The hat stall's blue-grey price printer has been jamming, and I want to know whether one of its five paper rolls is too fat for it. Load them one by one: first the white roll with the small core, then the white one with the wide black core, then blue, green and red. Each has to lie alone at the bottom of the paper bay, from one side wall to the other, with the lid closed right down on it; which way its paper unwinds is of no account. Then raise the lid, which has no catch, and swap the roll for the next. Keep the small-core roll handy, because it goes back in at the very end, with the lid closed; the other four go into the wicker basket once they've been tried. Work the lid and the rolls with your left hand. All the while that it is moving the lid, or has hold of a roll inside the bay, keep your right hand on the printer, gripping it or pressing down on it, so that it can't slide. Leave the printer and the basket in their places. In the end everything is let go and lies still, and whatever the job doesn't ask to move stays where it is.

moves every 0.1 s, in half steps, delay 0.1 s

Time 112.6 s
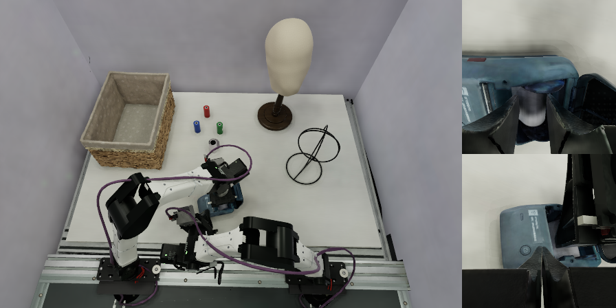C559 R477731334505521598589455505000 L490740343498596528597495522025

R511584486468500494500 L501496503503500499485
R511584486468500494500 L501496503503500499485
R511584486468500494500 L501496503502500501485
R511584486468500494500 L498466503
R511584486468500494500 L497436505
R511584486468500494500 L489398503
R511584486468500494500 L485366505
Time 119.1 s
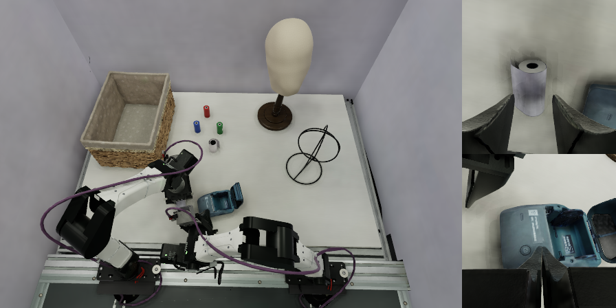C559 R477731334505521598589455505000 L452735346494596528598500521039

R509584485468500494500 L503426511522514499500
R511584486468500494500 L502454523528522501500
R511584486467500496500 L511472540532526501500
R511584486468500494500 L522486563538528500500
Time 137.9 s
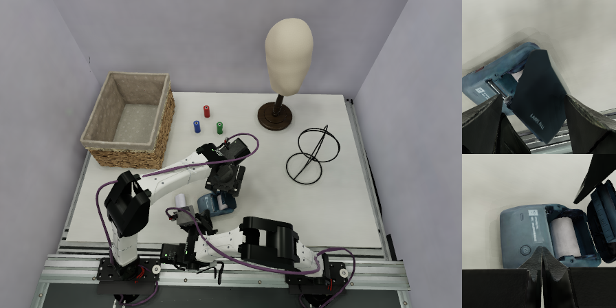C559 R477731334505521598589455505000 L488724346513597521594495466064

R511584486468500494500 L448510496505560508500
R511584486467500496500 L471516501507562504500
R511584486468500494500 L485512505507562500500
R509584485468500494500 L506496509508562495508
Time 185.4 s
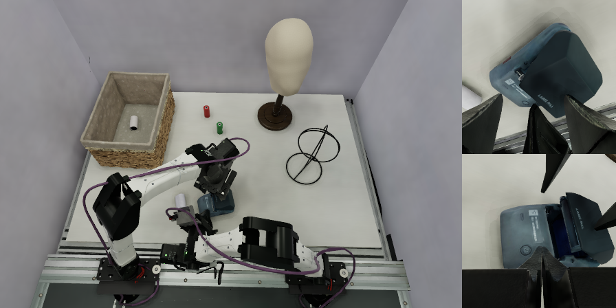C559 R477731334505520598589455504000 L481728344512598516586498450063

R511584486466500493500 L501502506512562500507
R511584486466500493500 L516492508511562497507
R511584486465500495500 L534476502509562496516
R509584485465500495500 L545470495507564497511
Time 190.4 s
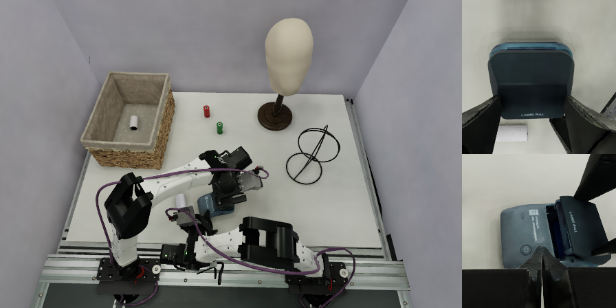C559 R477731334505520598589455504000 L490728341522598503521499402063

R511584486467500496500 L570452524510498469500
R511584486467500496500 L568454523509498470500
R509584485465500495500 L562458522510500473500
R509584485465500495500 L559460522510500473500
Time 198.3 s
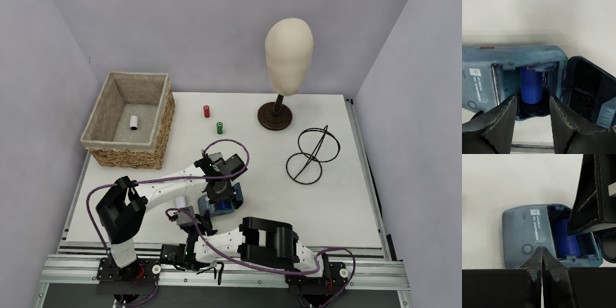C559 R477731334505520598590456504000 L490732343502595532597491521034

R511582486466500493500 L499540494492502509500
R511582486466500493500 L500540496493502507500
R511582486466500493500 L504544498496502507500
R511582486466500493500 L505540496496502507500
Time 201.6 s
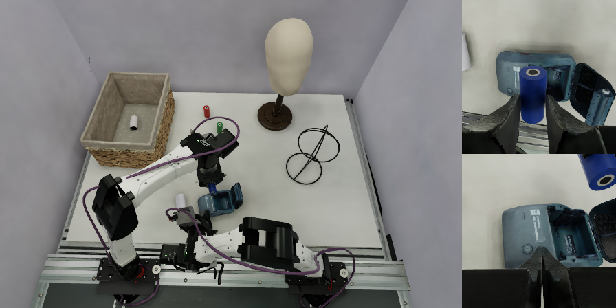C559 R477731334505520598590456504000 L478713353494595530597499524025

R511582486466500493500 L427412565517502503490
R511582486466500493500 L425414564520502503490
R511582486466500493500 L423414563520504503490
R511582486466500493500 L422418562520504503490
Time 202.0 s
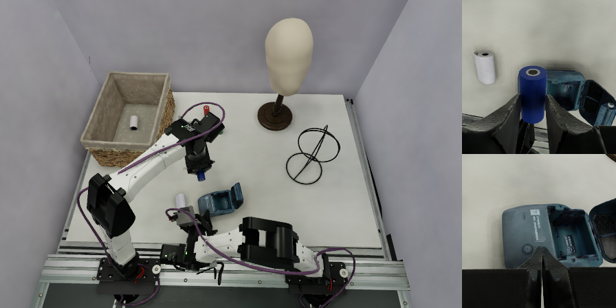C559 R477731334505520598590456504000 L468706362492594533597499525025

R511582486466500493500 L422416562520504503490
R511582486466500493500 L421418564518504502490
R511582486466500493500 L422418562518504502490
R511582486466500493500 L423422560518504502490
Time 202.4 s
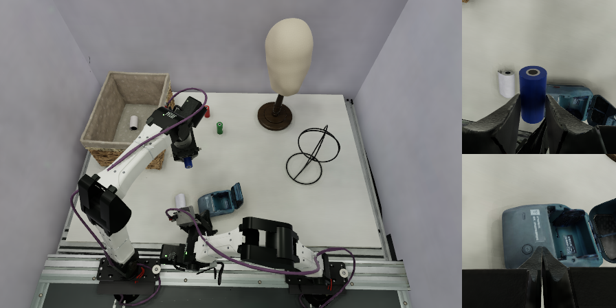C559 R477731334505520598590456504000 L457698371491592538597499526025

R511582486466500493500 L424430559515504502490
R511582486465500495500 L425438557513506501490
R511582486465500495500 L427444558512506503490
R511582486466500493500 L427456561511506502490
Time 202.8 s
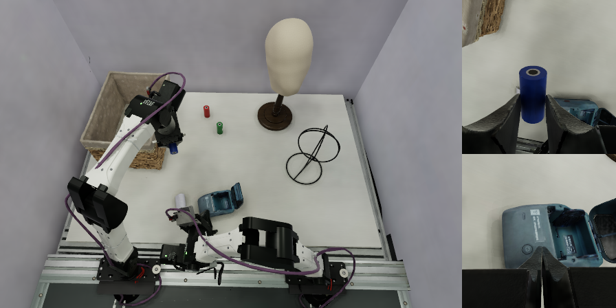C559 R477731334505520598590456504000 L446689379490589544596497526025

R513582487466500493500 L431464563510508504490
R513582487466500493500 L431470566509508501490
R511582486466500493500 L429468569511508502490
R513582487466500493500 L430472572512508500490
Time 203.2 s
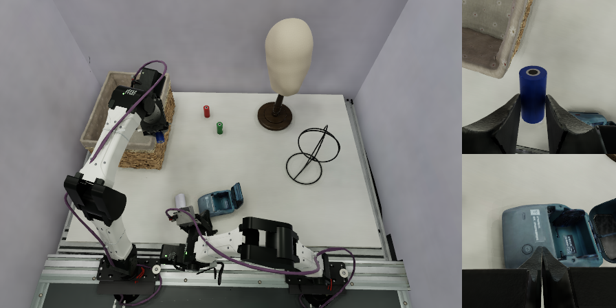C559 R477731334505520598590456504000 L436687386489588546597498526025

R511582486466500493500 L431476573513508501490
R511582486466500493500 L435484575511508502490
R511582486466500493500 L437490579513508501490
R511582486466500493500 L440496585513508501490
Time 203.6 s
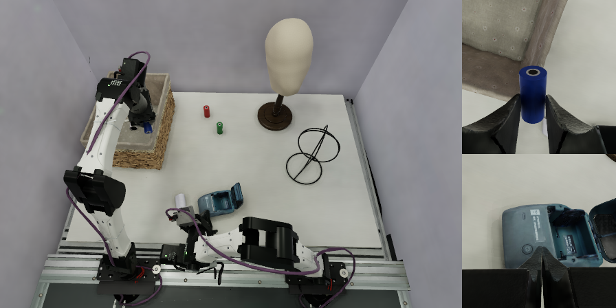C559 R477731334505520598590456504000 L425686395489587548597498525025

R511582486466500493500 L442506582513508501490
R511582486466500493500 L447510590516508501490
R511582486466500493500 L450516592518510502490
R511582486466500493500 L457520593519510500490
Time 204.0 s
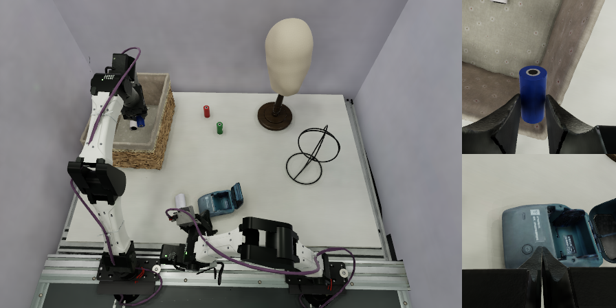C559 R477731334505520598590456504000 L417691405489587547597499524025

R511582486466500493500 L460524595521510501490
R511582486466500493500 L464528596521508501490
R511582486466500493500 L469530596521508501490
R511582486466500493500 L473534594520508503490
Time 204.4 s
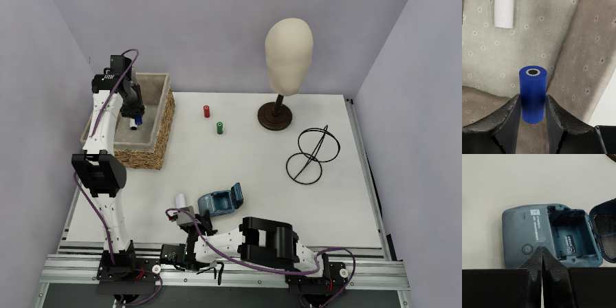C559 R477731334505520598590456504000 L411700414489587548598500522025

R511582486466500493500 L475538590518508502490
R511582486466500493500 L477544582517508503490
R511582486466500493500 L478548578515508502490
R511582486465500495500 L482552567515508502490
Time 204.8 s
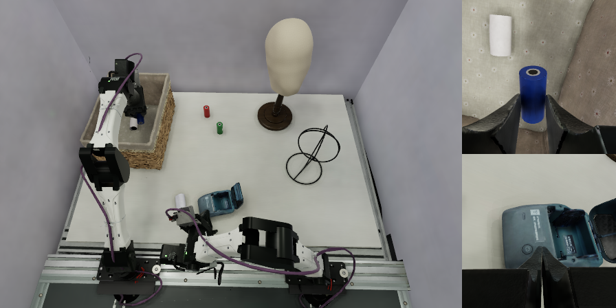C559 R477731334505520598590456504000 L409713423490587548598501518025

R511582486466500493500 L484552556515506502490
R511582486466500493500 L486536545515506502490
R511582486466500493500 L486532538514504499490
R511582486466500493500 L486516538517502499490
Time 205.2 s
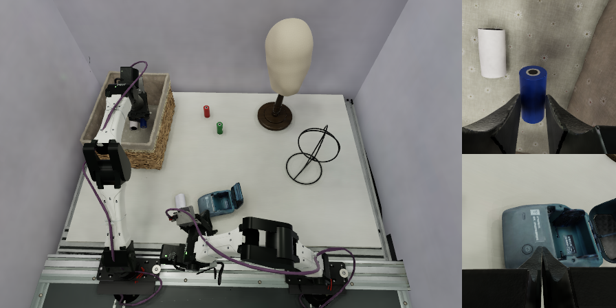C559 R477731334505520598590456504000 L408724426491588547599502516025

R511582486466500493500 L487516537517502499490
R511582486466500493500 L487510529516502501490
R511582486466500493500 L487496532518502502490
R511582486466500493500 L487486532519502500490
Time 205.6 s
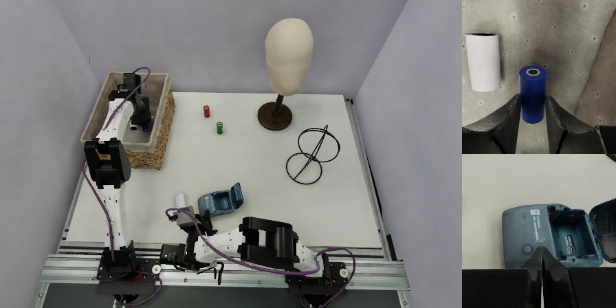C559 R477731334505520598590456504000 L408731426491588547599502515025

R511582486466500493500 L487476532519500500490
R511582486466500493500 L487476532519500500490
R511582486466500493500 L488478528517500499490
R511582486466500493500 L488480528516500501490
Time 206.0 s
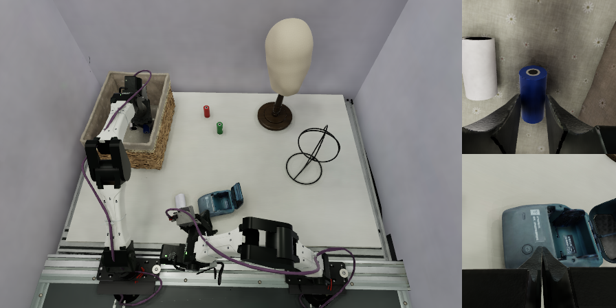C559 R477731334505520598590456504000 L408733427491587548599502515025

R511582486466500493500 L487480525516500501490
R511582486466500493500 L489480526514500499490
R511582486466500493500 L488480523514500499490
R511582486466500493500 L488480523514500499490
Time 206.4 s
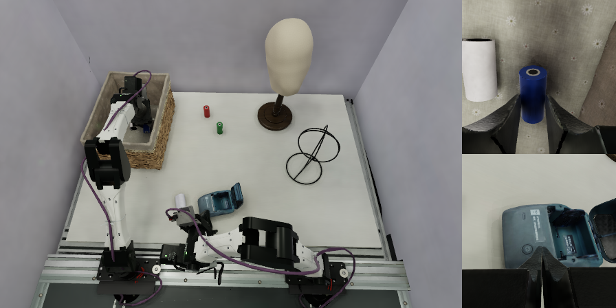C559 R477731334505520598590456504000 L408733427491587549599502515025

R511582486466500493500 L488480523512500500490
R511582486466500493500 L488482523512500500490
R511582486466500493500 L488480523512500500490
R511582486466500493500 L489482521512500500490
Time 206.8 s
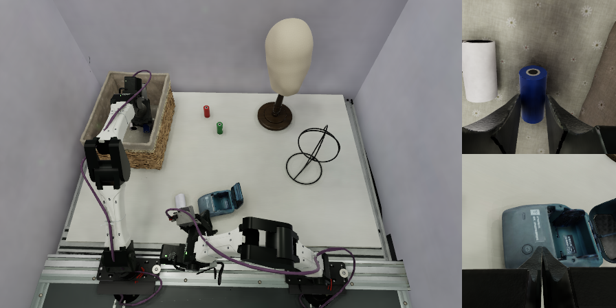C559 R477731334505520598590456504000 L408733428491586550599501515025

R511582486465500495500 L489484517509500501490
R511582486466500493500 L495486511507500500490
R511582486466500493500 L501490506
R511582486466500493500 L503492502
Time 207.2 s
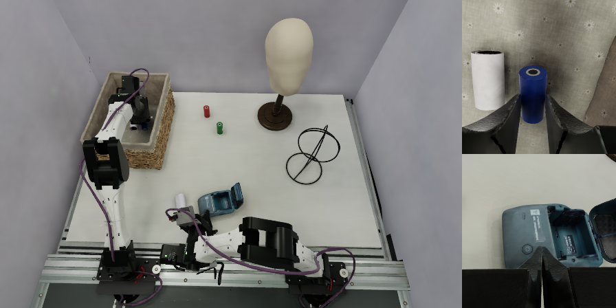C559 R477731334505520598590456504000 L406732431491584554599501516025

R511582486466500493500 L504492498
R511582486466500493500 L502494497
R511582486466500493500 L502494497
R511582486466500493500 L502494497
R511582486466500493500 L502494497
R511582486466500493500 L502494497
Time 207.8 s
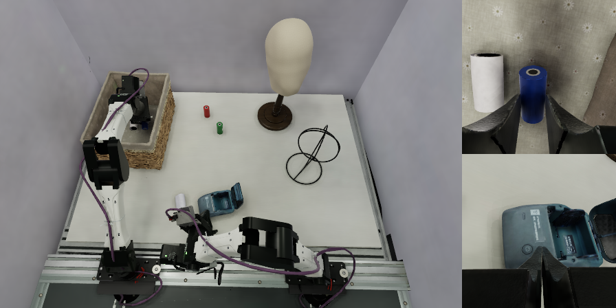C559 R477731334505520598590456504000 L406732431491584554599501516025

R511582486466500493500 L501492498
R511582486466500493500 L502488501
R511582486466500493500 L502488501
R511582486466500493500 L502488501
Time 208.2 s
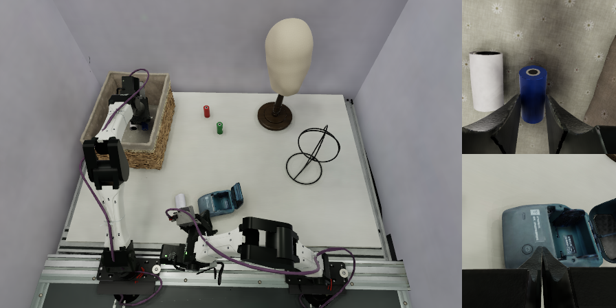C559 R477731334505520598590456504000 L406732430491584553599501516025

R511582486466500493500 L502494501
R511582486466500493500
R511582486466500493500
R511582486466500493500
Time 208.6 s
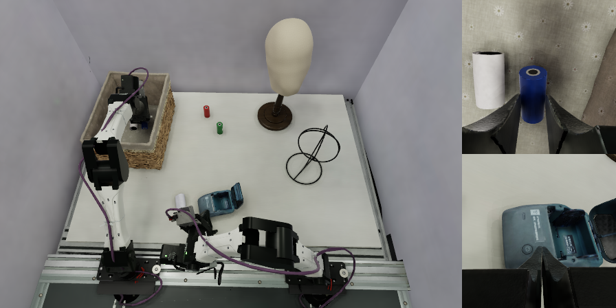C559 R477731334505520598590456504000 L406731430491583554599501516025

R511582486466500493500
R511582486465500495500 L500502500497500501514
R511582486466500493500
R511582486466500493500 L500502500497500501514
R511582486466500493500
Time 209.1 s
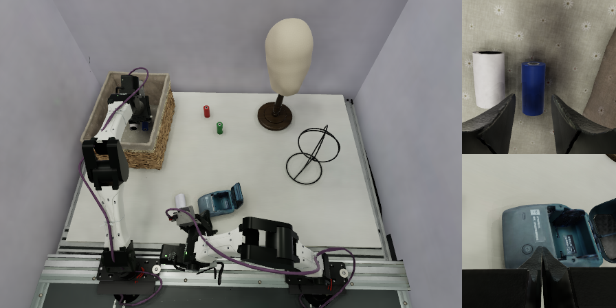C559 R477731334505520598590456504000 L406730430491584554599501516038

R511582486466500493500 L500500500
R511582486466500493500 L498496499
R511582486466500493500 L499466497
R511582486466500493500 L499438497498502499500
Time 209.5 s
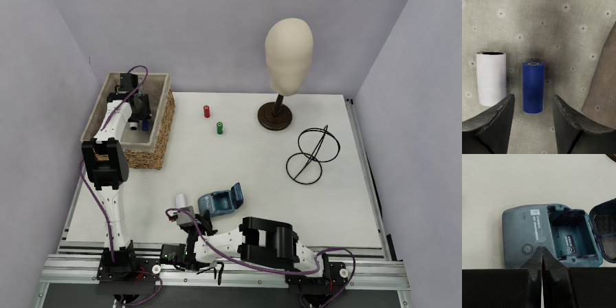C559 R477731334505520598590456504000 L406727431491583555599501516039

R511582486466500493500 L505402496509508501500
R511582486466500493500 L511390490516516501500
R511582486466500493500 L529390476519524500500
R511582486466500493500 L543366472529528499500
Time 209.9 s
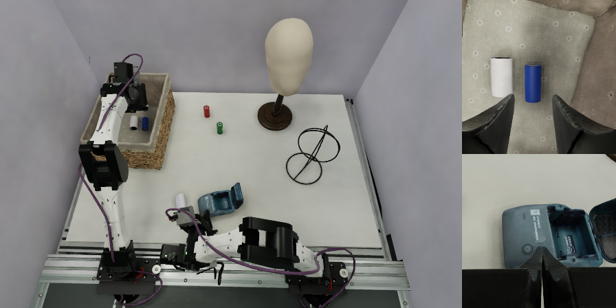C559 R477731334505520598590456504000 L407711432493579562599500511039

R511582486466500493500 L564360476534532498500
R511582486466500493500 L580368484540534496500
R511582486466500493500 L595404495535534496507
R511582486466500493500 L598444497529532495507
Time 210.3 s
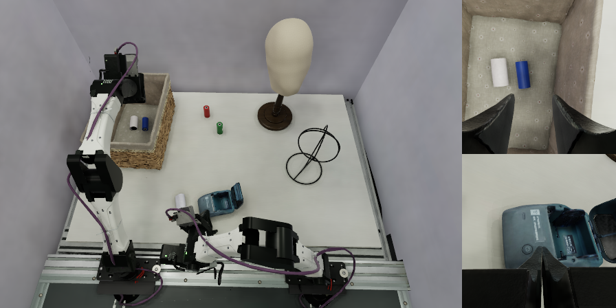C559 R477731334505520598590456504000 L414691427501568573600498500040

R511582486466500493500 L596476501525528497509
R511582486466500493500 L595492502524526496505
R511582486466500493500 L595498502526524495507
R511582486466500493500 L597494506529524495500
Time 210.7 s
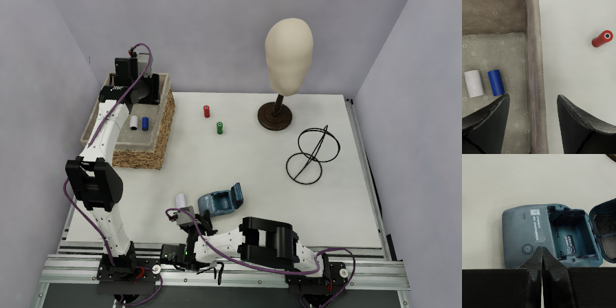C559 R477731334505520598590456504000 L431688424514561578599497484050

R511582486466500493500 L595502507530522493506
R511582486466500493500 L591508509530522493500
R511582486466500493500 L585520510530520493505
R511582486465500495500 L584528509529520492500
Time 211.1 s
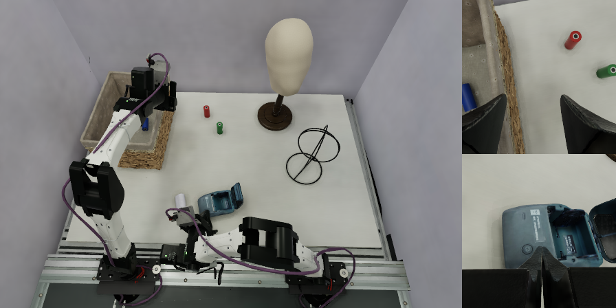C559 R477731334505520598590456504000 L444693423523554581596497474056

R511582486465500495500 L581532510529518492505
R511582486466500493500 L579530509530518490500
R511582486466500493500 L577532508530518490505
R511582486466500493500 L575534508530518490500
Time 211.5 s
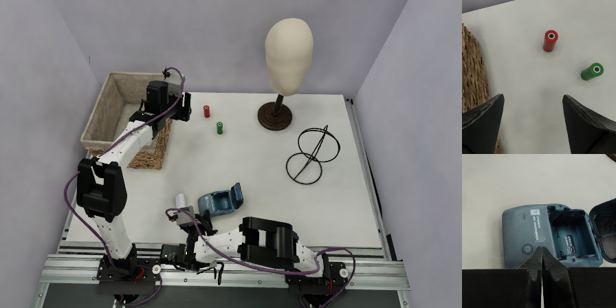C559 R477731334505520598590456504000 L456702422532548582594497465061

R511582486466500493500 L572538509528518489500
R511582486466500493500 L572548509528518489500
R511582486466500493500 L570564508525518490500
R511582486466500493500 L570584505521518492500
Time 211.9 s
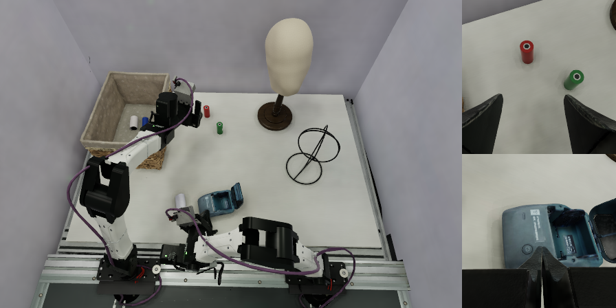C559 R477731334505520598590456504000 L465706421540536584591498458063

R511582486466500493500 L552574504513514494500
R511582486466500493500 L548566502513514494500
R511582486466500493500 L543550503516514493500
R511582486466500493500 L544550501518514494500
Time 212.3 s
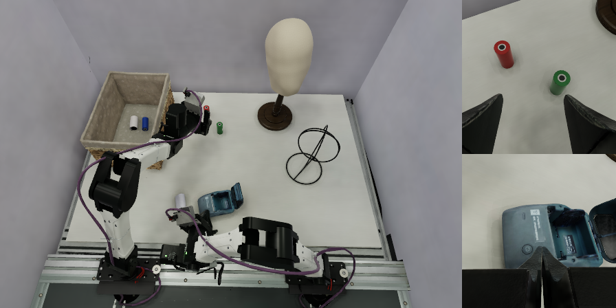C559 R477731334505520598590456504000 L472714422546531583588498453063

R511582486466500493500 L533554497511512497500
R511582486466500493500 L533554492508512498500
R511582486466500493500 L529546492509512496500
R511582486466500493500 L528540493510512495500
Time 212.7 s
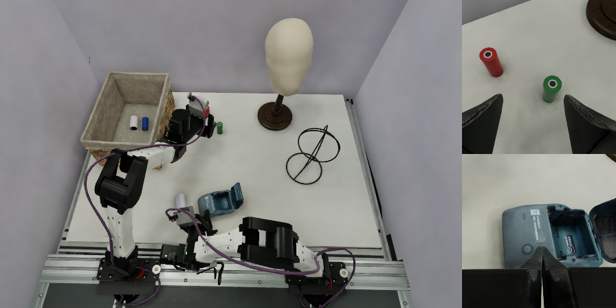C559 R477731334505520598590456504000 L476717422550526583586499449063

R511582486466500493500 L527546491507510497500
R511582486466500493500 L525548490506510499500
R511582486466500493500 L523546489504510498500
R511582486466500493500 L522546490504510498500
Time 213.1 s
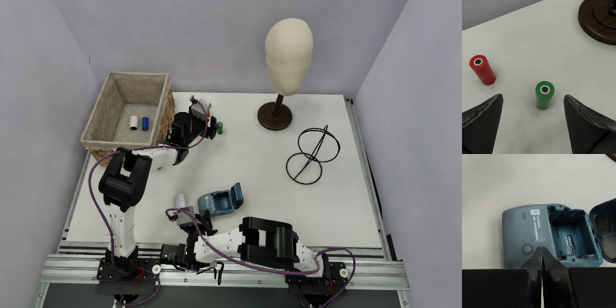C559 R477731334505520598590456504000 L480718422553521582584500446063

R511582486465500495500 L521550489504510498500
R511582486466500493500 L515548488503508499500
R511582486466500493500 L512544488500506500500
R511582486466500493500 L507538488
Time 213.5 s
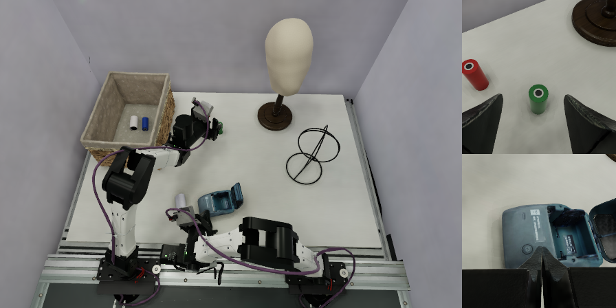C559 R477731334505520598590456504000 L482720422555519581583500444063

R511582486466500493500 L505536491
R511582486466500493500 L504538490
R511582486466500493500 L504538490
R511582486466500493500 L504538490
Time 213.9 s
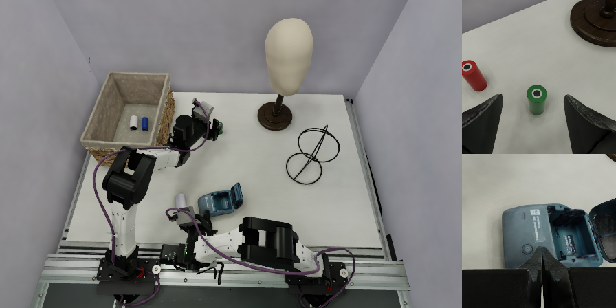C559 R477731334505520598590456504000 L482721421556518581582500443063

R511582486466500493500 L503528492
R511582486466500493500 L502510497
R511582486466500493500 L500496500
R511582486466500493500 L499490502
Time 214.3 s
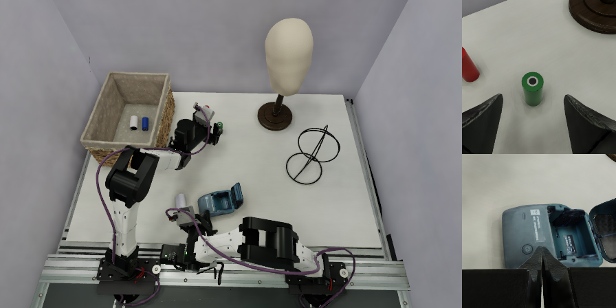C559 R477731334505520598590456504000 L483725420557520580581500442063

R511582486466500493500 L499494502
R511582486466500493500 L499496502
R511582486466500493500
R511582486466500493500
R511582486466500493500
R511582486466500493500
R511582486466500493500
R511582486466500493500
R511582486465500495500
R511582486466500493500 L504524509
R511582486466500493500 L507544516
R511582486466500493500 L508548517
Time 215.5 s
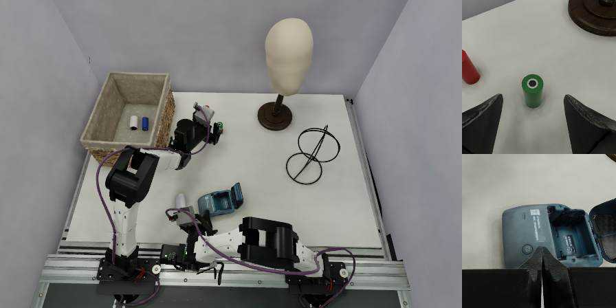C559 R477731334505520598590456504000 L483726420557519580581500442063

R511582486466500493500 L512550522
R511582486466500493500 L515532526
R511582486466500493500 L518510532509500496500
R511582486466500493500 L517502529509500496500
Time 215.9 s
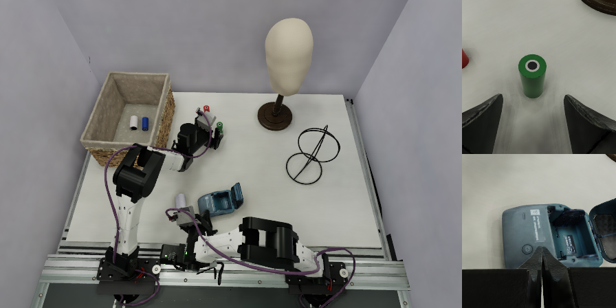C559 R477731334505520598590456504000 L484736422557523579581499442063

R511582486466500493500 L515504526509500496500
R511582486466500493500 L514504523507500497500
R511582486466500493500 L515504521507500497500
R511582486466500493500 L515504521506500499500
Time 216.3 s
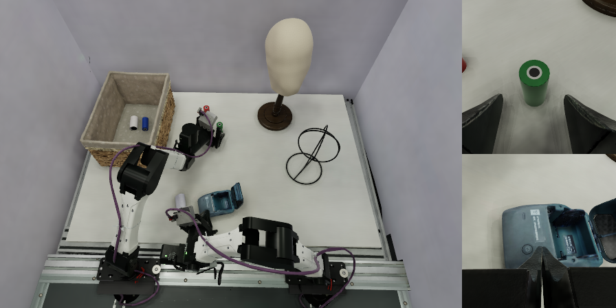C559 R477731334505520598590456504000 L485738424557522579581499442063

R511582486466500493500 L515504521506500499500
R511582486466500493500 L515506521506500499500
R511582486466500493500 L513504517506498499500
R511582486466500493500 L510502514
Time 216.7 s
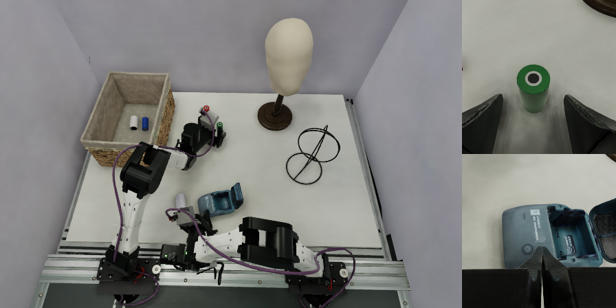C559 R477731334505520598590456504000 L486739426557522579581499442063

R511582486466500493500 L507498511
R511582486466500493500 L506492513507498497500
R511582486466500493500 L503492514507498497500
R511582486466500493500 L503492514506498499500
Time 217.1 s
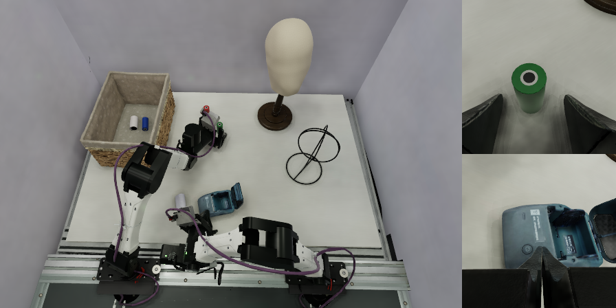C559 R477731334505520598590456504000 L487740426558521579581499441063

R511582486466500493500 L503496511
R511582486466500493500 L500496507
R511582486466500493500 L500498504
R511582486466500493500
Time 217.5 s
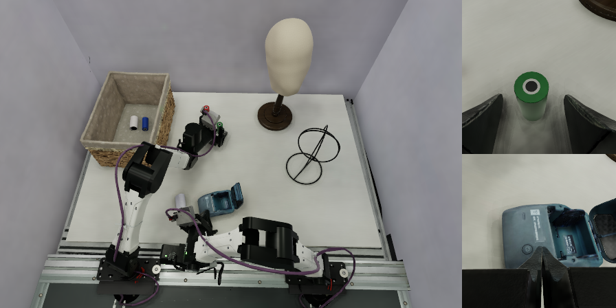C559 R477731334505520598590456504000 L487739427557519580581500441063

R511582486466500493500
R511582486466500493500
R511582486466500493500
R511582486466500493500 L501502498500500500460
R511582486466500493500 L501500498500500500460
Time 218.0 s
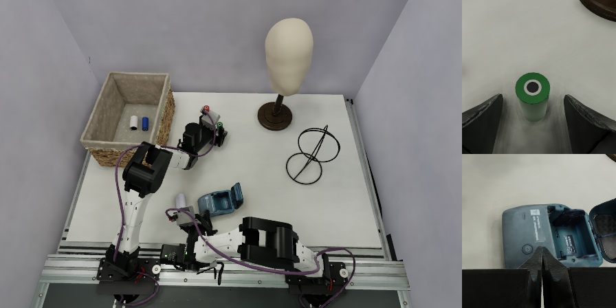C559 R477731334505520598590456504000 L487739427557519580581500442058

R511582486466500493500 L501500498500500500460
R511582486465500495500 L501502498500500500484
R511582486466500493500 L500500500500500500485
R511582486466500493500 L500500500500500500485
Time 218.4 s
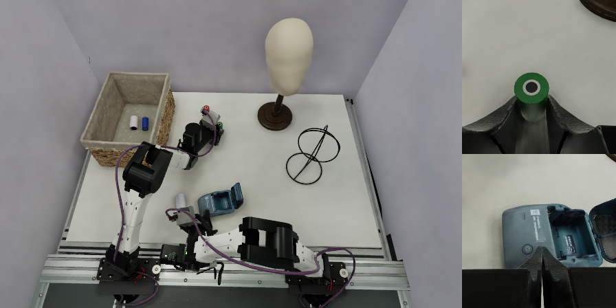C559 R477731334505520598590456504000 L487739427557519580581500442026

R511582486466500493500 L499462497
R511582486466500493500 L499422497
R511582486466500493500 L497412486484498499490
R511582486466500493500 L496402476472496499490
R511582486466500493500 L494404452462492497490
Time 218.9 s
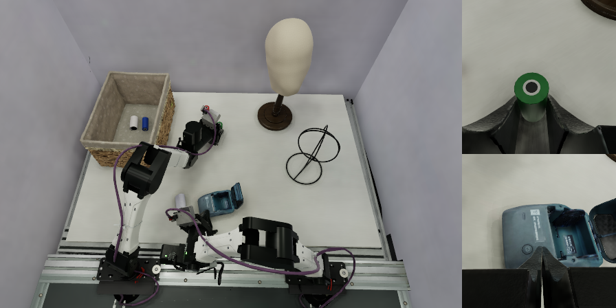C559 R477731334505520598590456504000 L487737426557524579581499442026

R511582486466500493500 L493420432453488497490
R511582486466500493500 L490450409444486499490
R511582486466500493500 L486476393441486501490
R511582486466500493500 L482492385438484502490
